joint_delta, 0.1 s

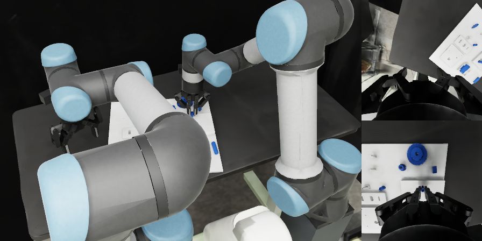R joints -172 -72 116 -134 -90 27, 488 -46 56, 0 0 -100, -33 -94 0, 11. L joints -182 -109 126 -108 -90 -22, 341 370 208, 0 0 -100, 34 -94 0, 85. Camera -441 413 974, 67 -30 -68, -41 -91 0

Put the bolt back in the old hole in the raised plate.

R501501502497500500489 L500500500500500500501
